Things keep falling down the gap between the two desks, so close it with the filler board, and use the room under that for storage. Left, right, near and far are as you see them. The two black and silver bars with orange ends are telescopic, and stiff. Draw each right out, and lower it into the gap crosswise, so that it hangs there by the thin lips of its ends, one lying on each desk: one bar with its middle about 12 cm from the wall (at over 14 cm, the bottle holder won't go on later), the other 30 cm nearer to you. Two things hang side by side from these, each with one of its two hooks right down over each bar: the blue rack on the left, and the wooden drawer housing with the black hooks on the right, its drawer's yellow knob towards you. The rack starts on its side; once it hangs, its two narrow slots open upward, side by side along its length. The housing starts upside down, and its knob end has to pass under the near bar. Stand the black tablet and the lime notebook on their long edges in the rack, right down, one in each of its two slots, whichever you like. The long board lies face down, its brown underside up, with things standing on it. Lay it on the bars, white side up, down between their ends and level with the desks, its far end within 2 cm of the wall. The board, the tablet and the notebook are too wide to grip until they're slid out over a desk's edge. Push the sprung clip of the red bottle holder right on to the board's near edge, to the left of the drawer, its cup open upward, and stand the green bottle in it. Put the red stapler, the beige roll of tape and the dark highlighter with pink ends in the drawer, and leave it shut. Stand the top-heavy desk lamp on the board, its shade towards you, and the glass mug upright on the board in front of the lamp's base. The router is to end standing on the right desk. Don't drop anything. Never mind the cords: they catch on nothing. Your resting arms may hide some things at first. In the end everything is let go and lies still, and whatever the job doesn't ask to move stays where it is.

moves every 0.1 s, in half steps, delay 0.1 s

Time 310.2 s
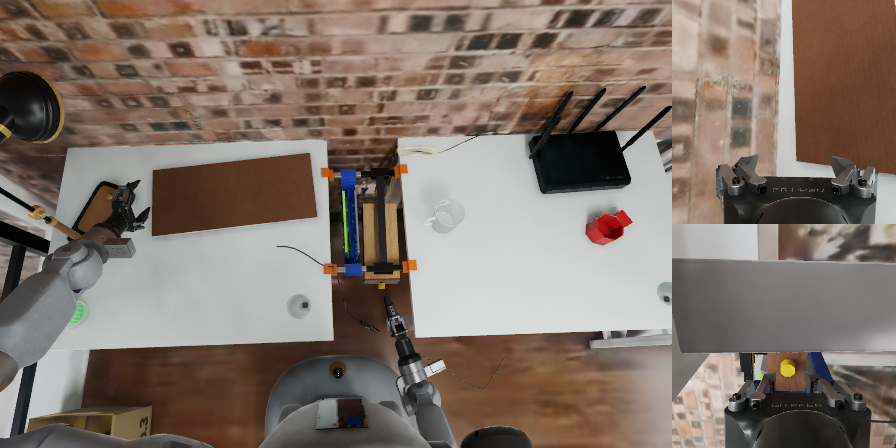C572 R540809298468500595499600500034e566738172 L373760362513560579497580440085e366655232

L564546573478554552500e568478641
L566540571482552552500e579484632
L566536567484550549500e588490621
L568528567484548547500e593496609
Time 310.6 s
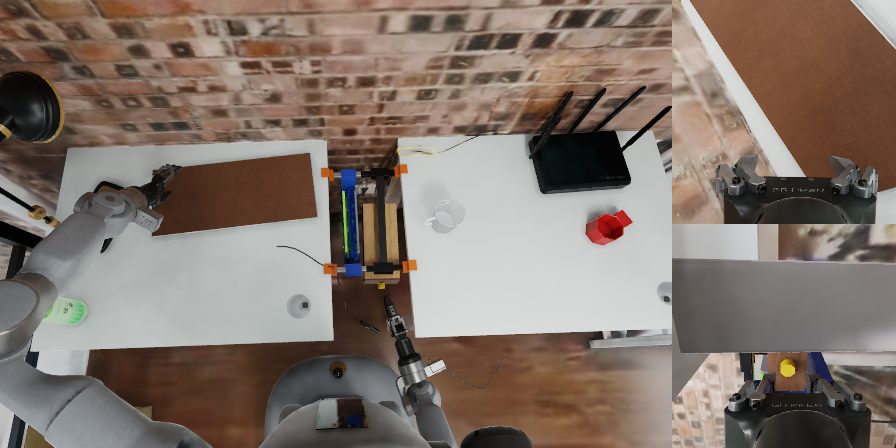C572 R540809298468500595499600500034e566738172 L390769377517577562445559441085e380650261

L565520565488544547500e596502594
L568512567492542545500e597504582
L569508561493538541500e594508571
L565500557495534537500e589510557
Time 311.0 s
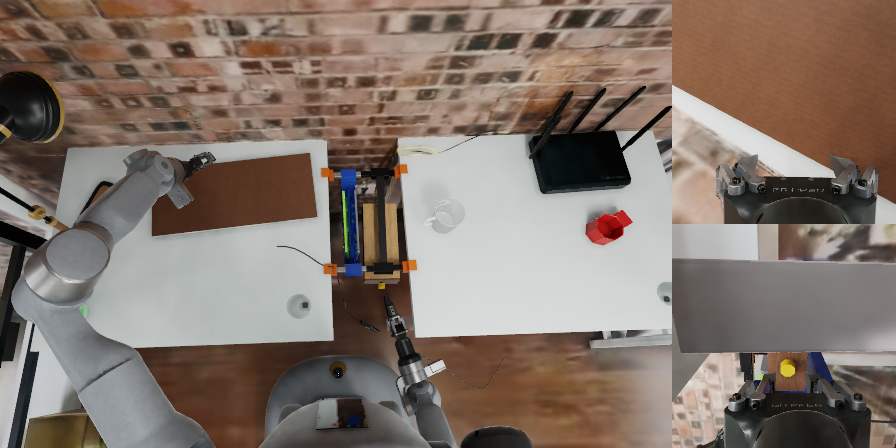C572 R540809298468500595499600500034e566738172 L406774389508586550413530461085e400650280

L560496551497530532500e582510545
L558494547500524528500e573510536
L551492540500520524500e562508527
L542494529499516518500e550508520
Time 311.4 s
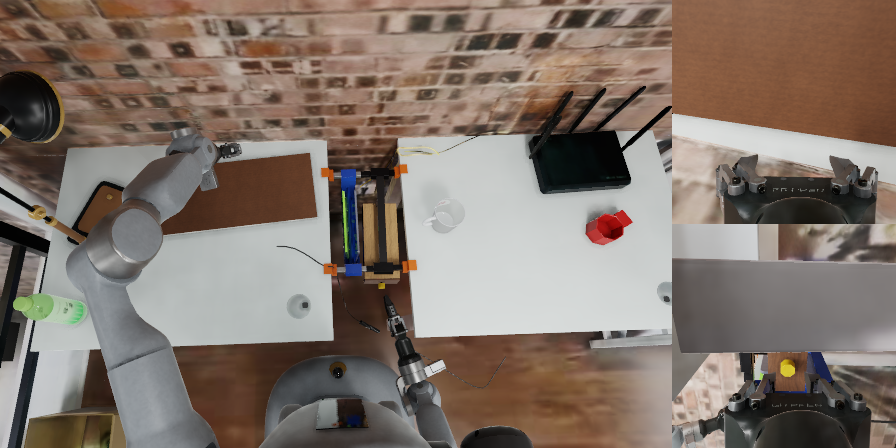C572 R540809298468500595499600500034e566738172 L420774399499588547402509481085e416652289

L528492524501512514500e535506513
L513496513501506508500e521504506
L505498508e508502503
L498498504
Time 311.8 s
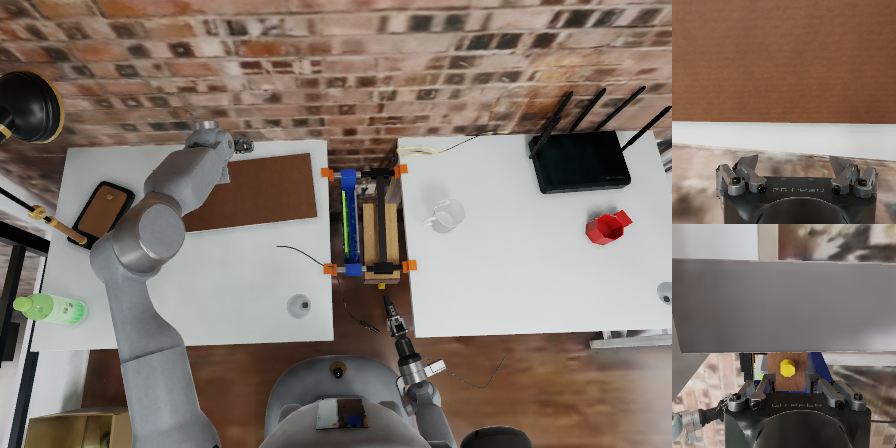C572 R540809298468500595499600500034e566738172 L426773402495588547401501488085e423653292

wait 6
L498498500
L496496500
L496526500
L496556502
L498556498
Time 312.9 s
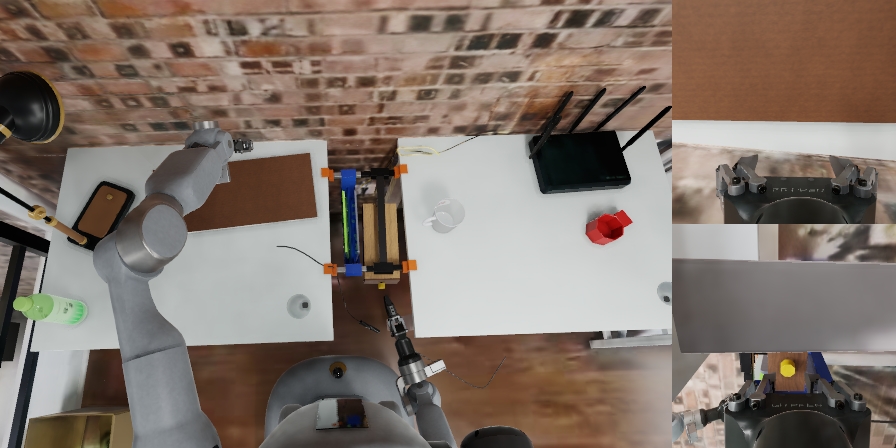C572 R540809298468500595499600500034e566738172 L425776403495588547401501488085e424655292

L498538502
L497528510
L498526504
L500514502
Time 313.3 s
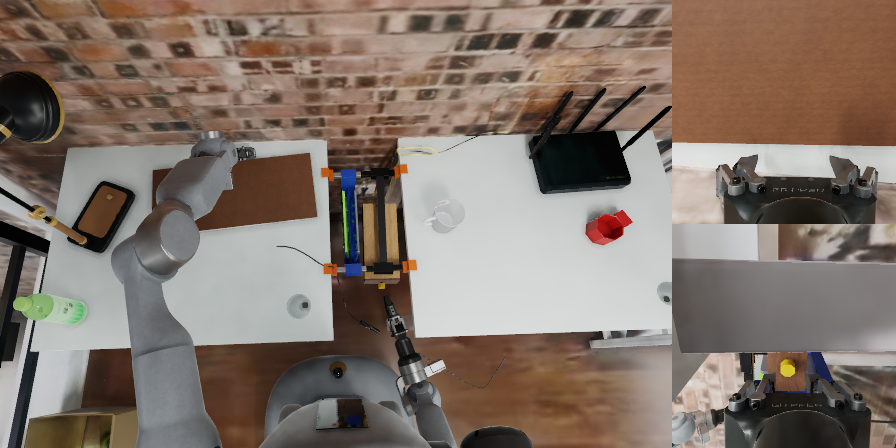C572 R540809298468500595499600500034e566738172 L425785402495588546401501488085e425663293

L499498488
L504498470
L500502448
L499504436500502500500
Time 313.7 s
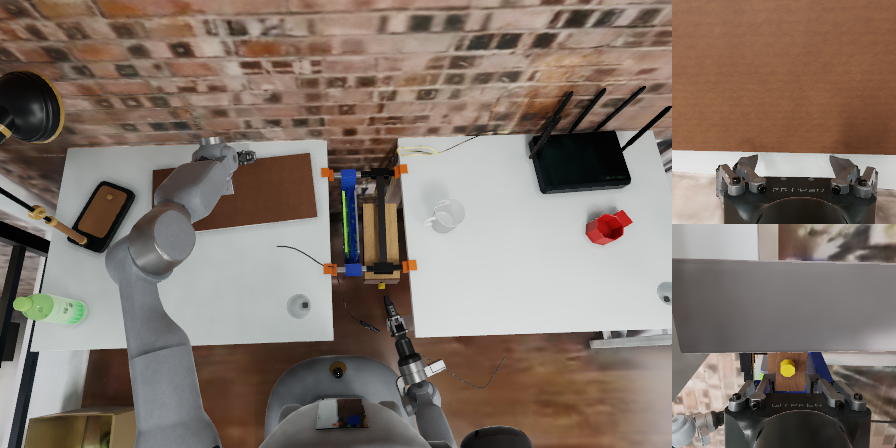C572 R540809298468500595499600500034e566738172 L425785400495588548401501488085e423660292

L500508428498504500500
L502512424496504500500
L502512424496504500500
L502510424
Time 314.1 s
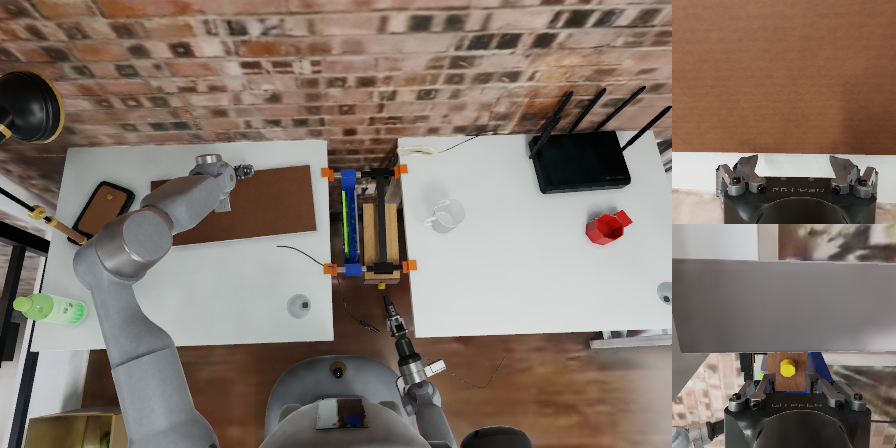C572 R540809298468500595499600500034e566738172 L425785388495587549401500489086e416652289

L502510424496504500500
L502510424496504500500
L500510426
L502508428496504498500
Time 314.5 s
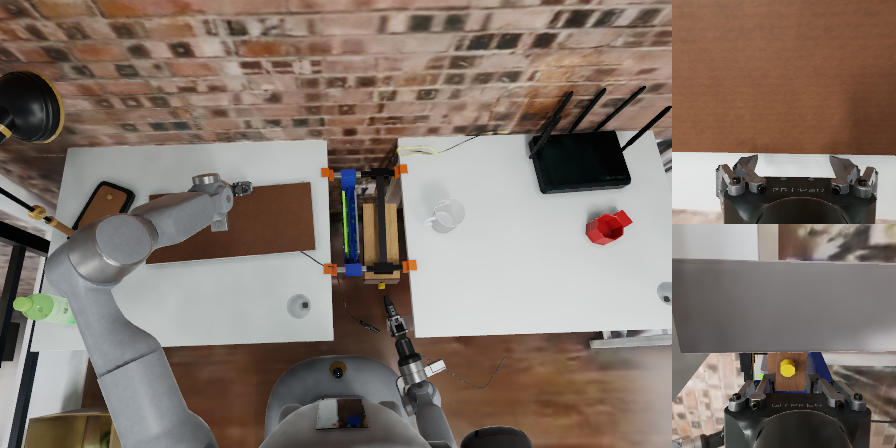C572 R540809298468500595499600500034e566738172 L424785376495587549400500491086e411646286

L502508426
L500508426498504500500
L502508426
L504508423
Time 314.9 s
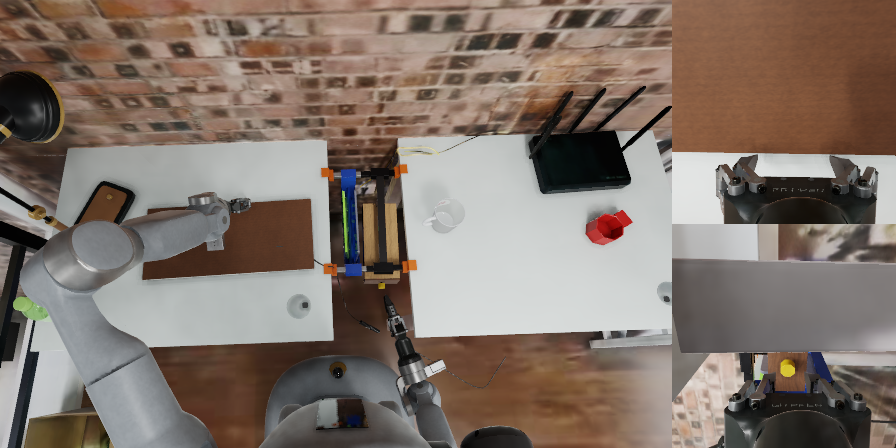C572 R540809298468500595499600500034e566738172 L424785363497587549400500493086e406641282

L504506423496504498500
L504506423
L502506428
L504506425
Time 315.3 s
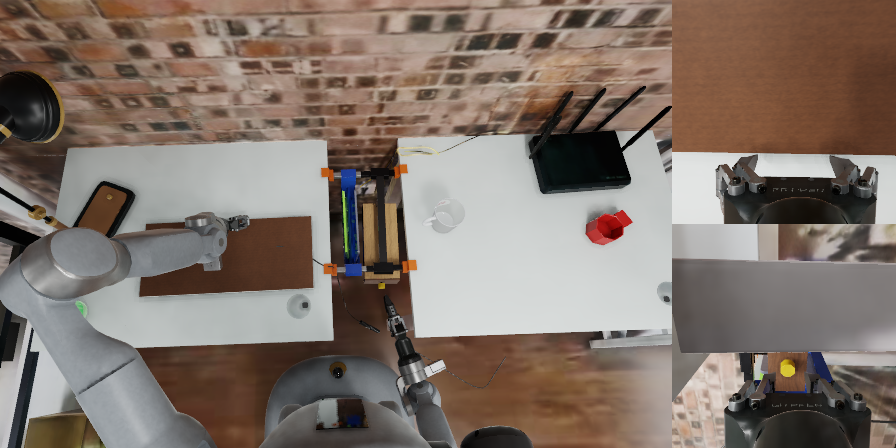C572 R540809298468500595499600500034e566738172 L425785351498587549400500495086e402638279

L502506426498502500500
L502506426
L502506426
L502506426
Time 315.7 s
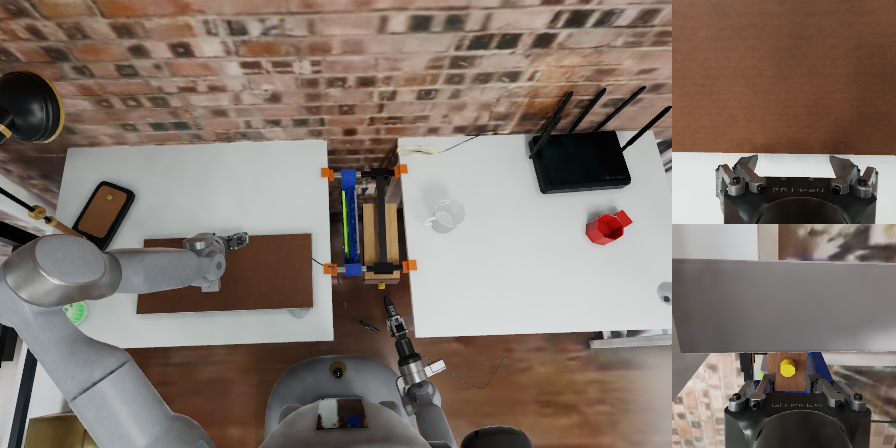C572 R540809298468500595499600500034e566738172 L425785338498587549400500496086e399636276

L502506424
L502504426
L502504430
L502504430
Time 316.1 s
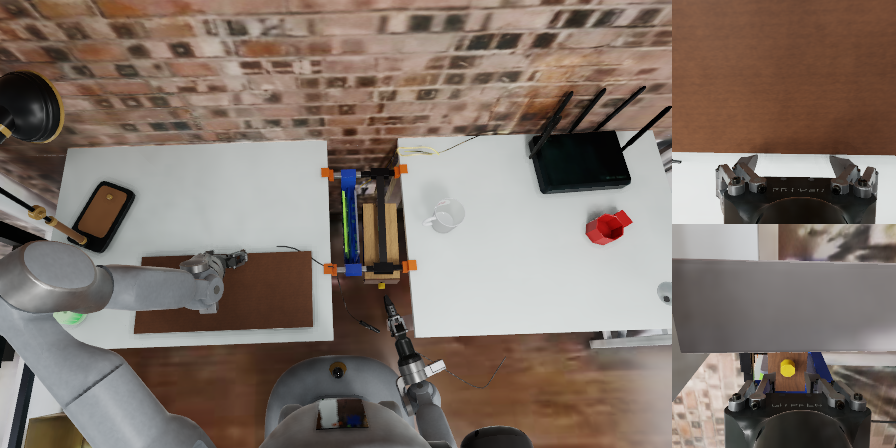C572 R540809298468500595499600500034e566738172 L425786326498587549400500496086e397635274

L505504433
L505502437
L503502444
L502502446e470510476
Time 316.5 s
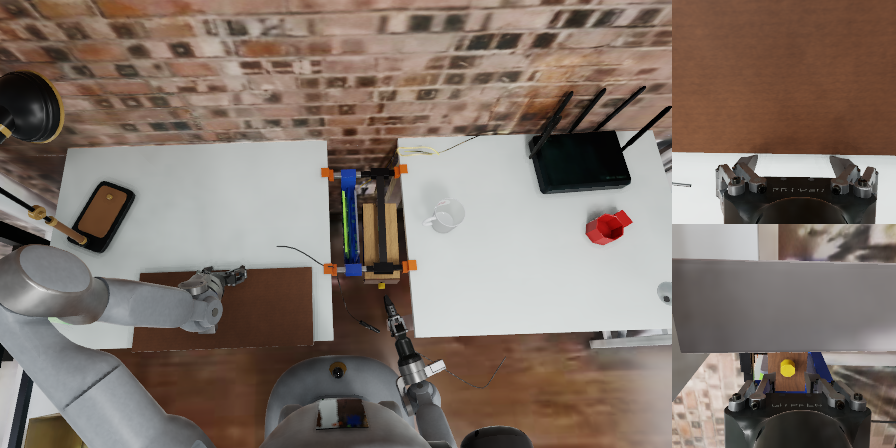C572 R540809298468500595499600500034e566738172 L425786314498587549400500496086e395635272

L502502446e464514471
L506504445
L505504463
L502504480e489504491
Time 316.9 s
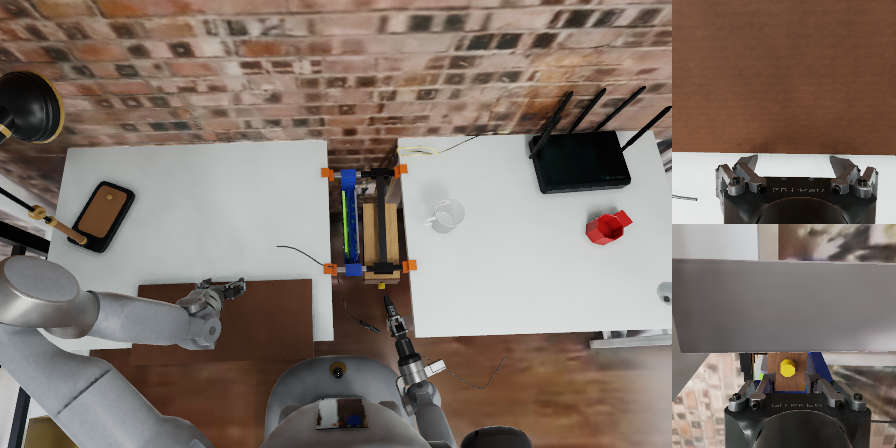C572 R540809298468500595499600500034e566738172 L425785306498587549400500496086e390636269

L500478496e480484474
L500454504
L503438512
L503438508
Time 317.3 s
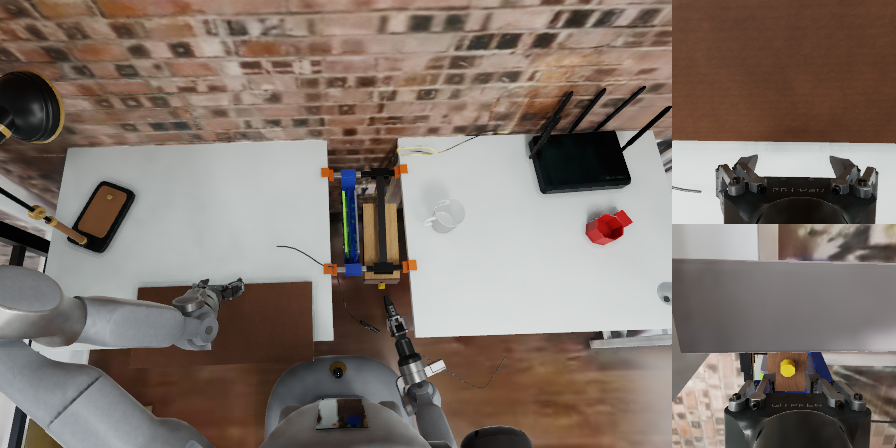C572 R540809298468500595499600500034e566738172 L425780306498588548400499496086e388632264

L504464502e485472467
L504488500e489496483
L504500496
L504498500
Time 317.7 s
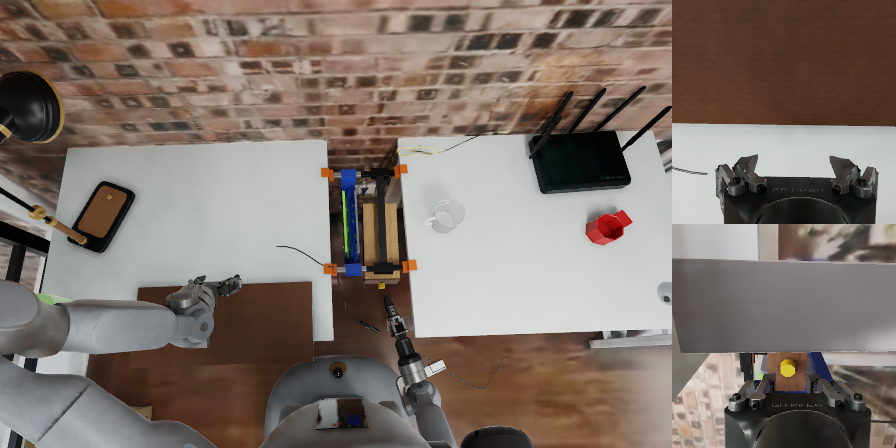C572 R540809298468500595499600500034e566738172 L425774307498588547400500496086e386627259

L504498500
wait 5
L497472488507498487500
L494446476514494475500
L491440465516488471500
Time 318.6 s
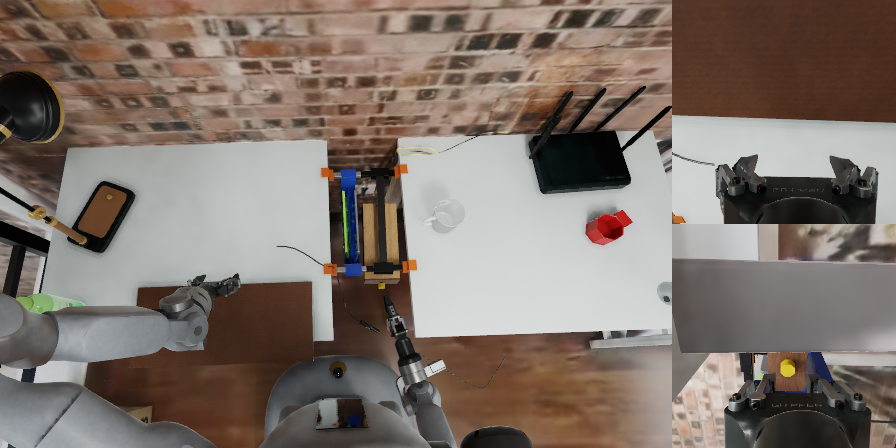C572 R540809298468500595499600500034e566738172 L425768305505585552401509495086e382624250

L493440466516488471500e460472383
L493440464516490471500e477466393
L491438467516490471500
L487438467516490471500
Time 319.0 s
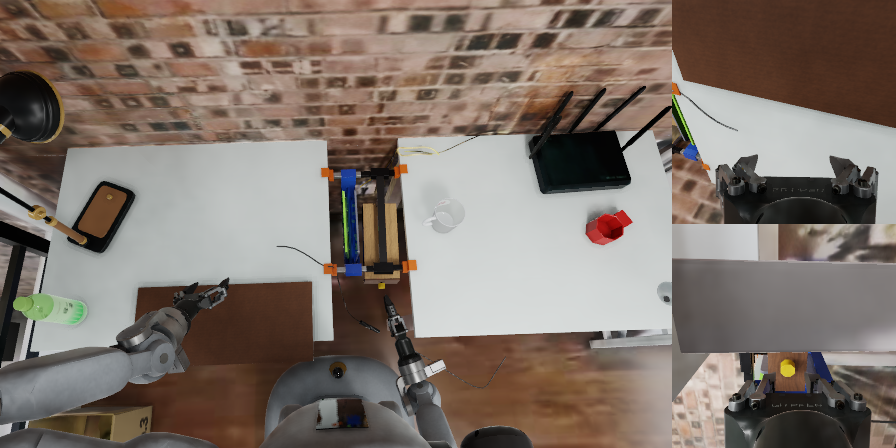C572 R540809298468500595499600500034e566738172 L424756300518576562405530491086e376618230

L485440469516490473500
L485442467516488473500e506472429
L485440467516488473500e504480423
L485438469516488473500
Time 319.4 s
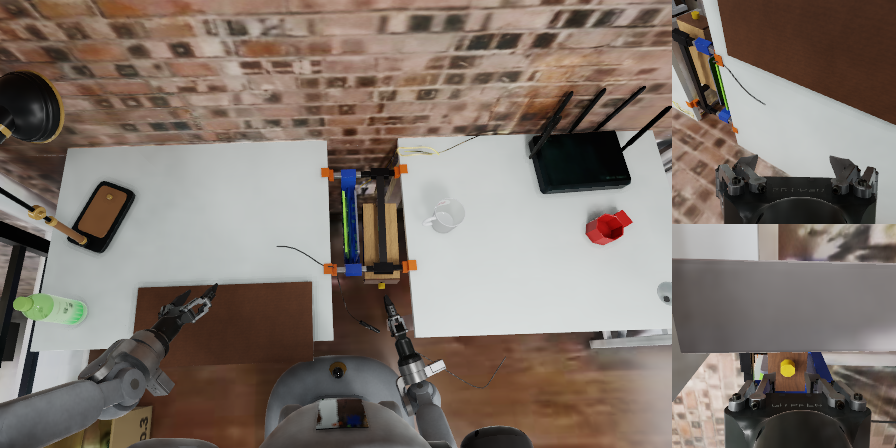C572 R540809298468500595499600500034e566738172 L423742294529562573414551490086e378610217

L485438469516490473500
L485440469516490473500
L481442469516488473500e505496437
L484468481509492485500e502500454
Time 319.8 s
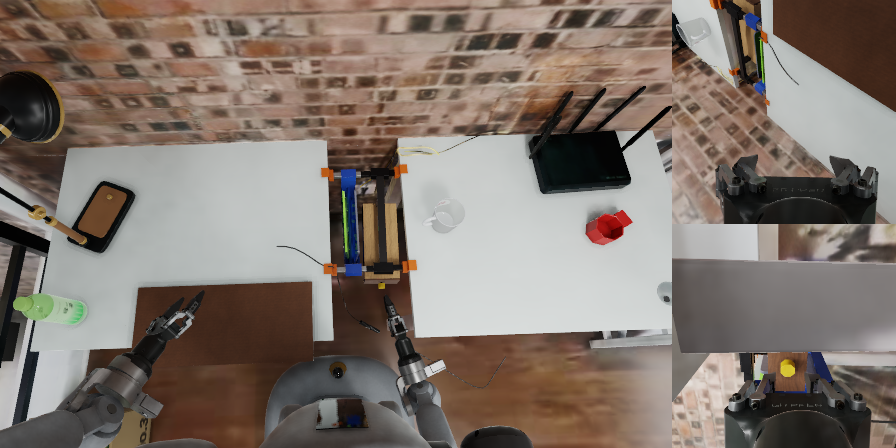C572 R540809298468500595499600500034e566738172 L422728288536546582429570492086e380607208

L488494495
L494502500
L494502500
L494502500
L494502498
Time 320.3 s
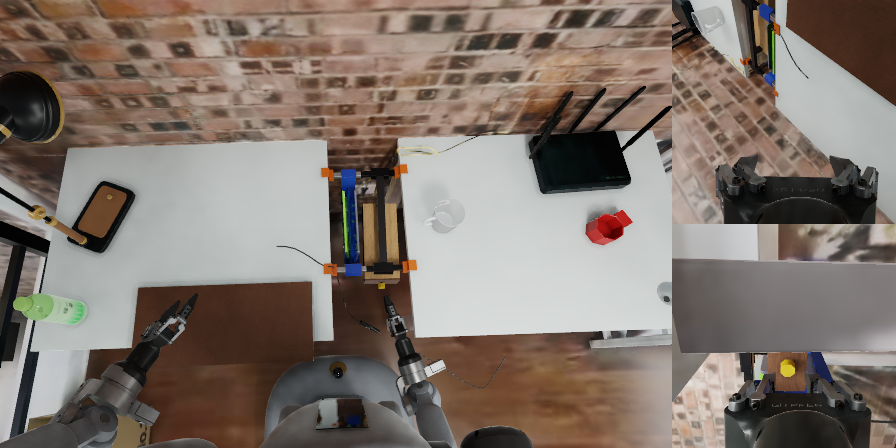C572 R540809298468500595499600500034e566738172 L420726286536542583432573493086e380607203

L496500498
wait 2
L496500498e500500496
L486500495500498502500e503498486
L469498490502498506500e506498473
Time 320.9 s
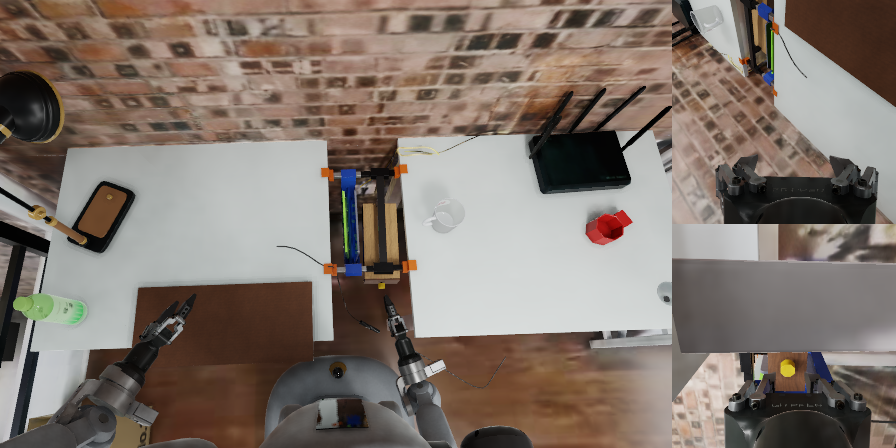C572 R540809298468500595499600500034e566738172 L419726286535542584431572492086e381607201

L453500484501496508500e509496459
L440502477501492508500e512498445
L431502469501490508500e513504433
L426506458501490508500e516508420
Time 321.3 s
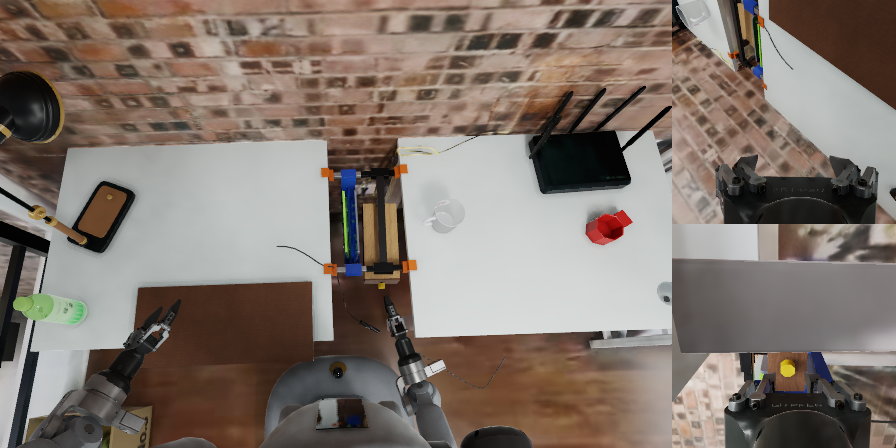C572 R540809298468500595499600500034e566738172 L410726282530543585428569490086e383606192

L422512448500488506500e517518412
L425522440500484504500e518528406
L434532431498484500500e522538402
L448544424498484496500e524550400
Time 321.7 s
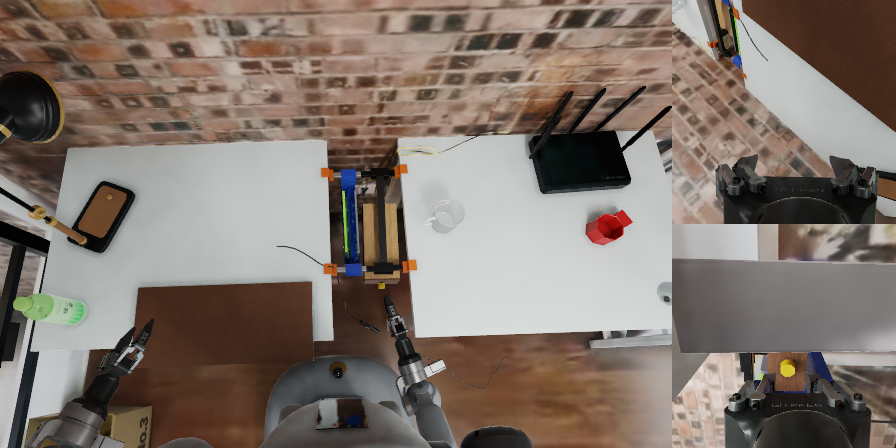C572 R540809298468500595499600500034e566738172 L396729271521544587427567484086e386611174

L463554421497484492500e524562402
L488568423497484488500e526572406
L510578427499486484500e527584412
L533586435498490480500e526594422
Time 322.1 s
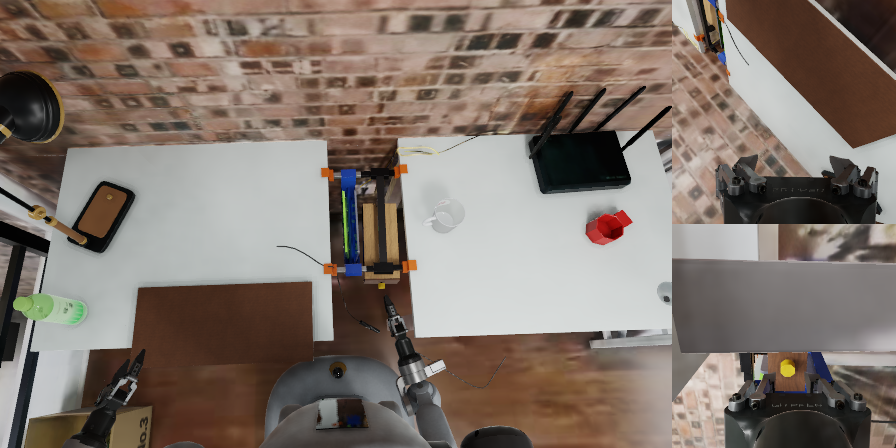C572 R540809298468500595499600500034e566738172 L391741255515545588434571476086e392624154

L554590445498492476500e527596432
L575590460498494474500e525600442
L590584473500498474500e524598454
L597576482500502476500e523594466
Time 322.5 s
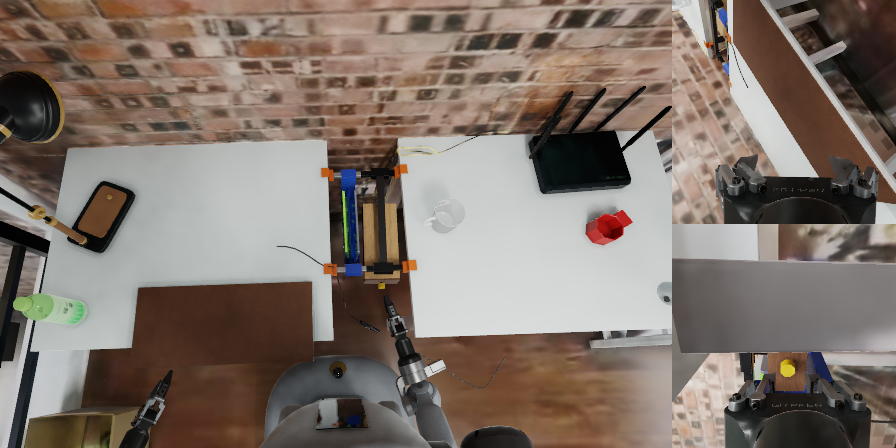C572 R540809298468500595499600500034e566738172 L404760244519543588448581472086e397643141

L598564490500504476500e520586474
L592552496500504478500e517576483
L580540501503504484500e513562489
L560528503501504488500e509546493
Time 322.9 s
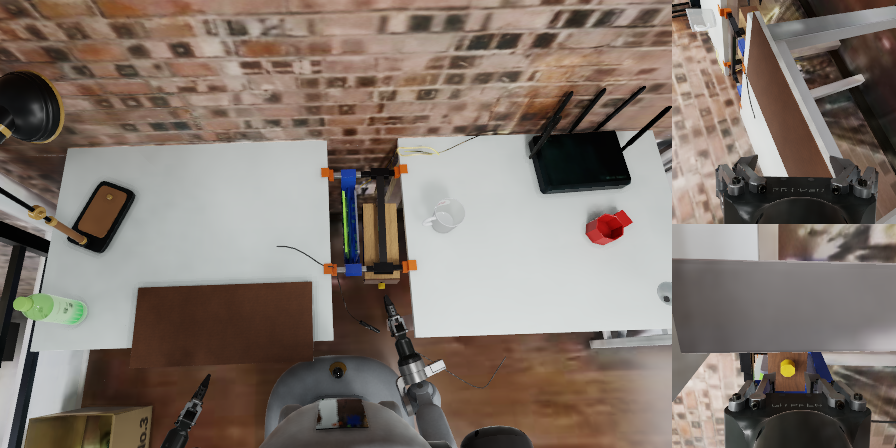C572 R540809298468500595499600500034e566738172 L423772243528539588461588474086e401659136

L536516501499502492500e506526498
L514508501e502512500
L504504500
hold
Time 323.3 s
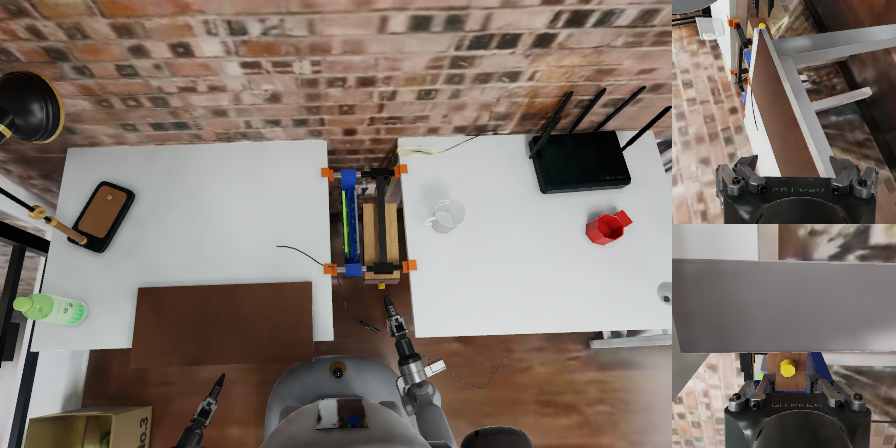C572 R540809298468500595499600500034e566738172 L429775243531537588465590474086e402665135

hold
hold
L498508502509490493460
L494514504517480487460
L490524501517476485464
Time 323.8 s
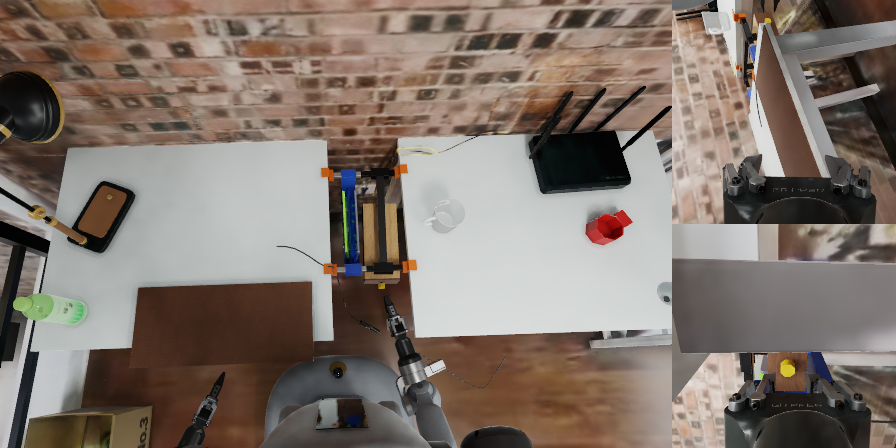C572 R540809298468500595499600500034e566738172 L429775244528532591469592477066e405669134

L490524503517478485483
L490526503517478485493
L490526501517478485500
L492524501515478485500e564566495
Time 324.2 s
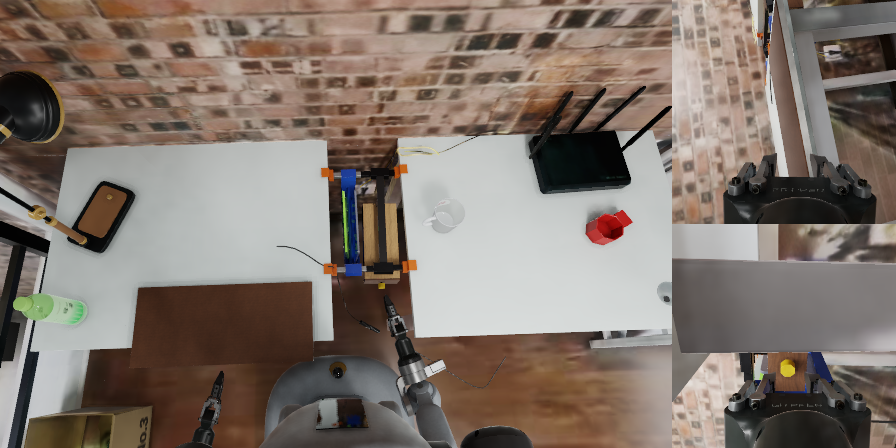C572 R540809298468500595499600500034e566738172 L428779245515516597483598486040e415683132

L494522500513482487500e558556499
L494516500511486489500
L492516501511486491500
L494516500511484489500
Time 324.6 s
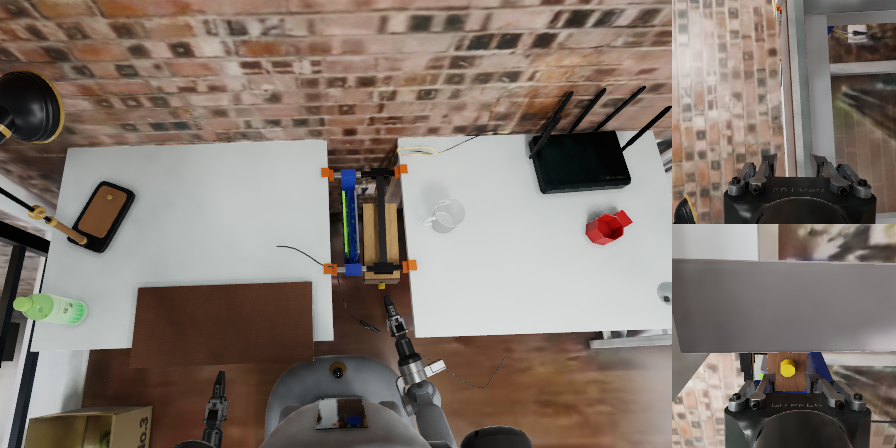C572 R540809298468500595499600500034e566738172 L426782245504505600494600495040e425694132

L496516500511484489500
L496510500505492494500
L498506498
hold
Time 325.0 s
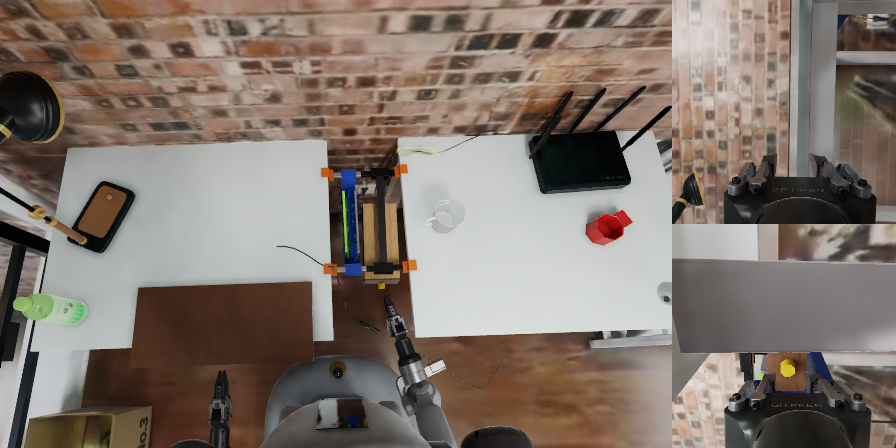C572 R540809298468500595499600500034e566738172 L426785245496500600500600500040e430701134

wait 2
L498500522
L497500540
L498492548
L497492538
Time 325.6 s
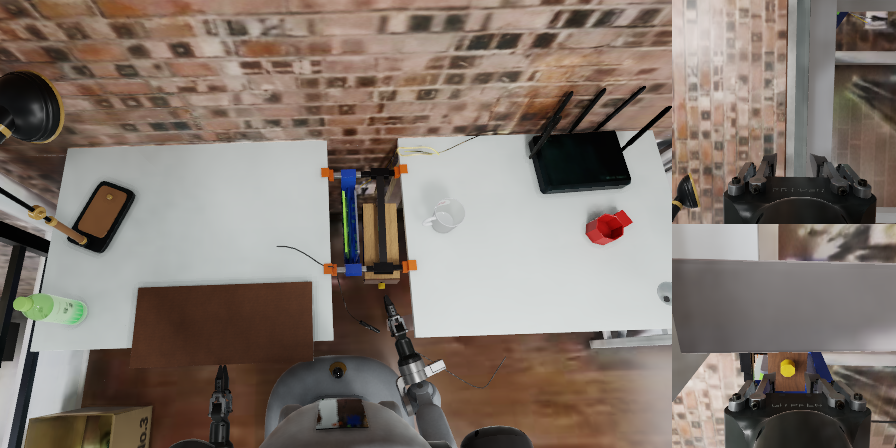C572 R540809298468500595499600500034e566738172 L426785250496501600500600499040e430702134

L496494530
L497494518
L497494516
L497496516
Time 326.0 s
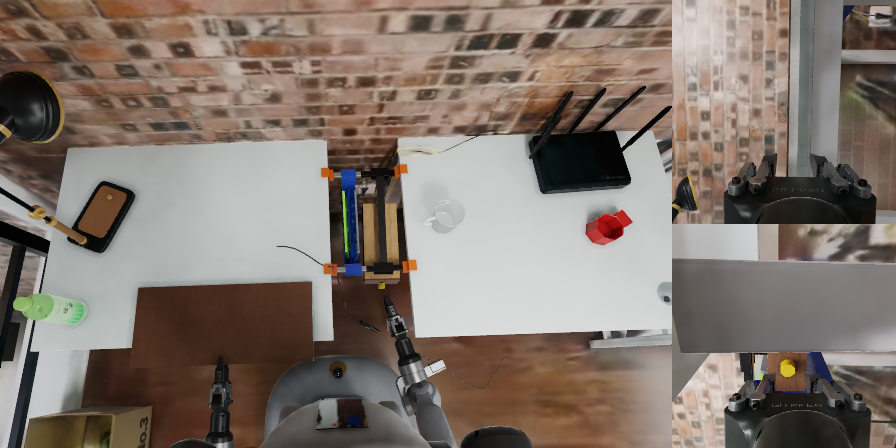C572 R540809298468500595499600500034e566738172 L425785254496500600500600500040e429704135

L498494520
L498496520
L498496520
L497496516
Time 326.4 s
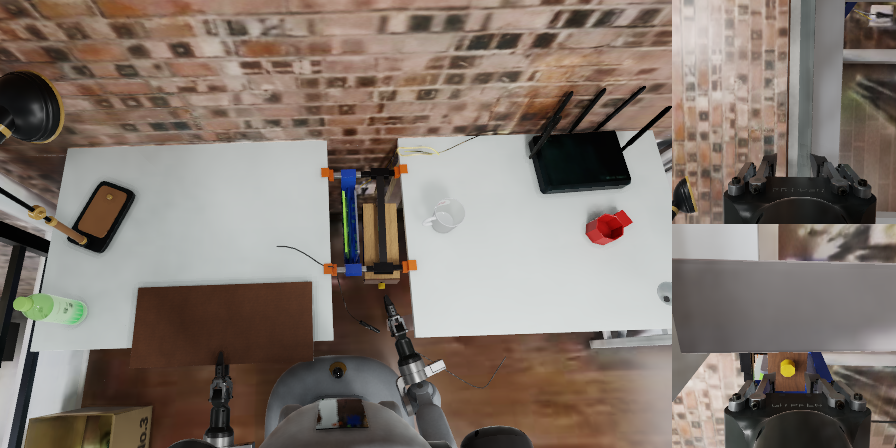C572 R540809298468500595499600500034e566738172 L425785257496500600500600500040e429705136

L499496510502498502460
L498496506502498502460
L500496504500500500472e492500503
L500500500500500500489e490498501
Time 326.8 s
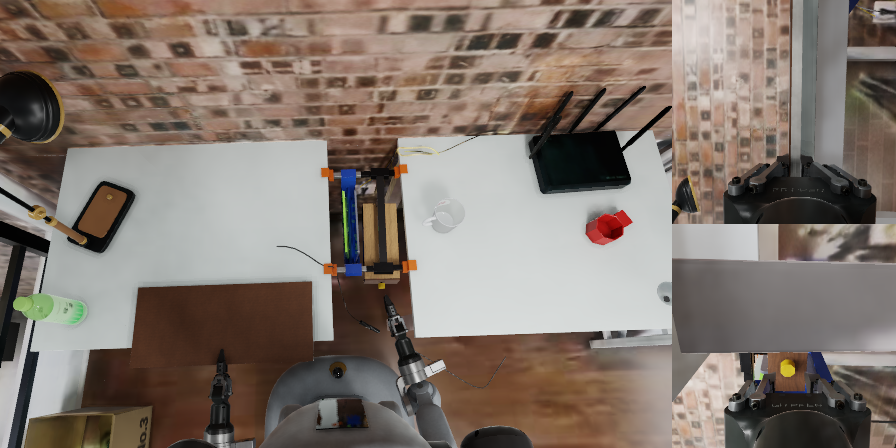C572 R540809298468500595499600500034e566738172 L425784259496499600500600501012e429706137

L500500500500500500489
L500500500500500500489
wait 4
L500488500
L500476500
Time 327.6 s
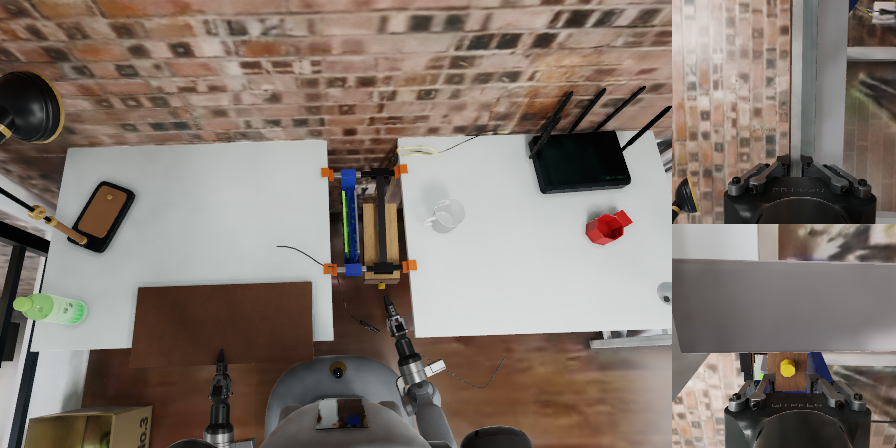C572 R540809298468500595499600500034e566738172 L425784259496500600500600500012e428705136

L500442500
L498408504
L500430506
L501466508
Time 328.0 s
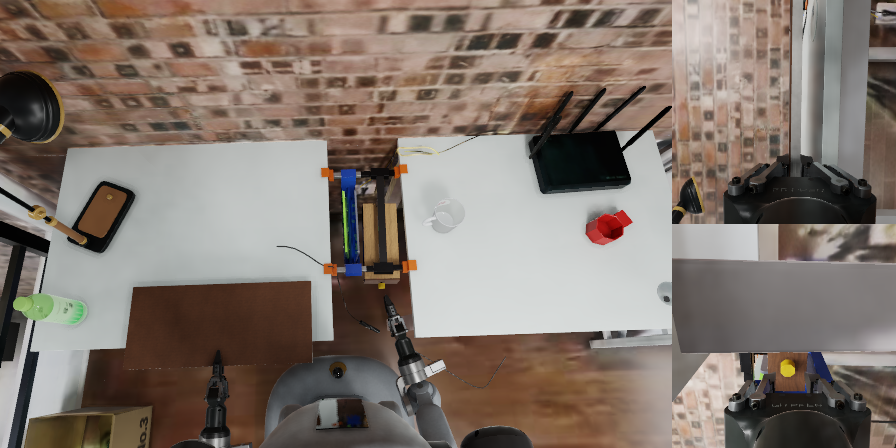C572 R540809298468500595499600500034e566738172 L425775258496501600500600499012e427698133

L498490504
L498492502
L498492502
L498492502
L498492502
L500496500
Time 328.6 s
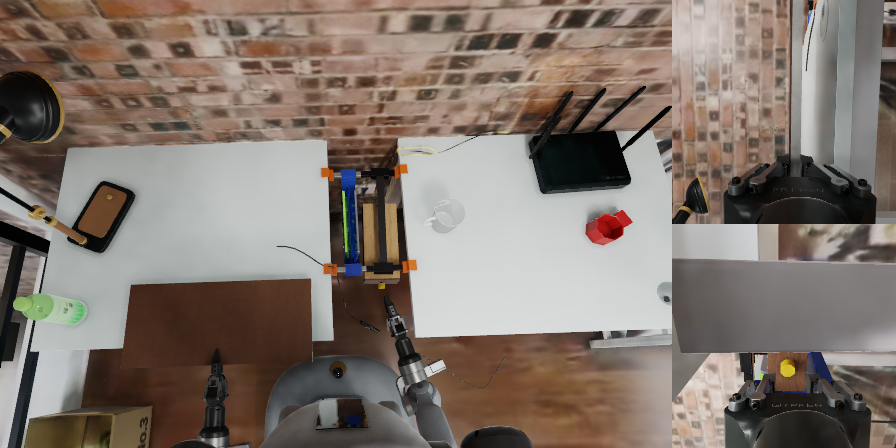C572 R540809298468500595499600500034e566738172 L425772259496500600500600500012e427696132

hold
hold
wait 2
L509468533495504488490
L517436565492510479490
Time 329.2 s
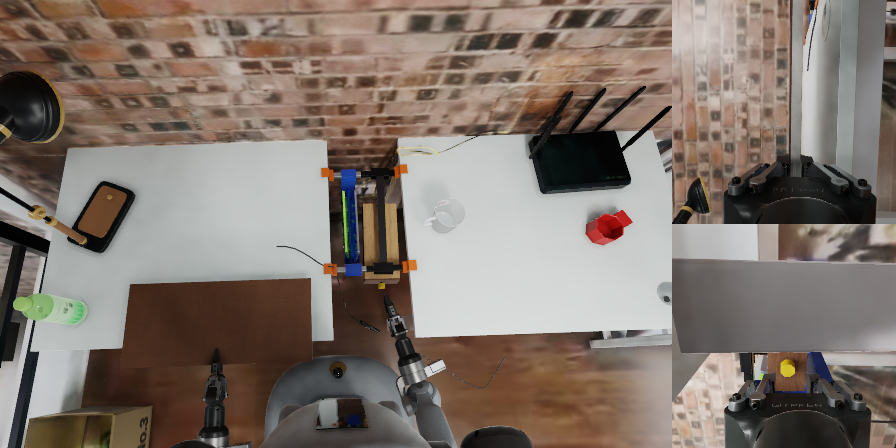C572 R540809298468500595499600500034e566738172 L425772260496503600503600497012e424695132

L525402586496512474490
L527404586496512474490
L529404586496512474490
L527404586496512474490
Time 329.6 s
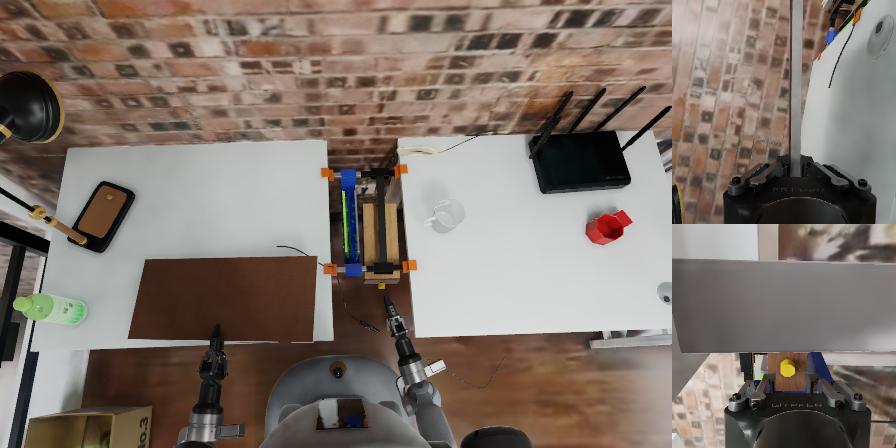C572 R540809298468500595499600500034e566738172 L429758275504508600519598491012e417689133

L527404584496512474490
L529406582496512476490
L529402584496514476490
L529402584496514476490
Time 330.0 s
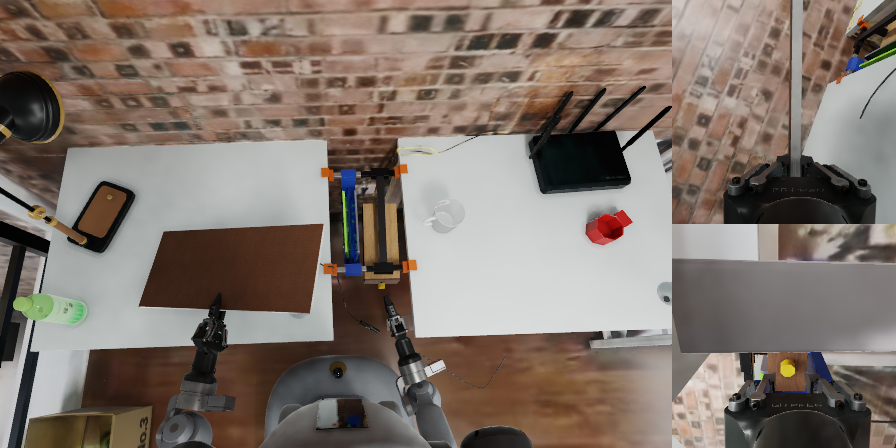C572 R540809298468500595499600500034e566738172 L433742292513513598537591483012e408690137

L529402584496512476490
L527406582496512474490
L529406582496512472490
L527412582494512472490
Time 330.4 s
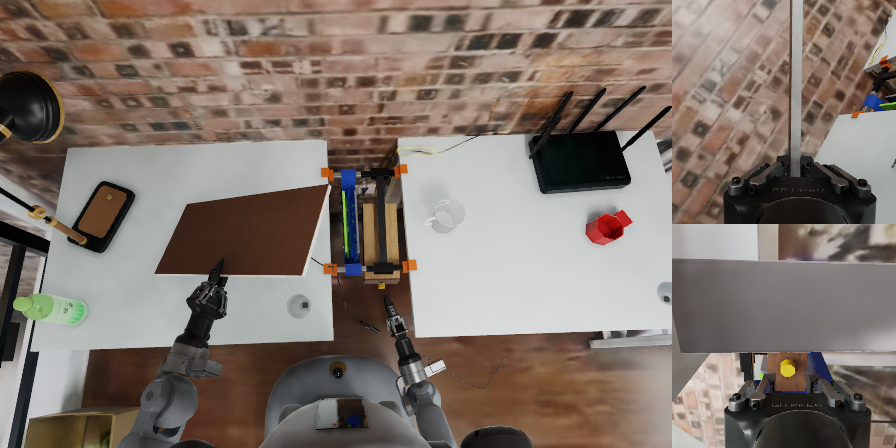C572 R540809298468500595499600500034e566738172 L438726308524516596553581474012e398697149

L528418576494514470490
L526426572493512468490
L521444564489510469490
L521456557489510469490
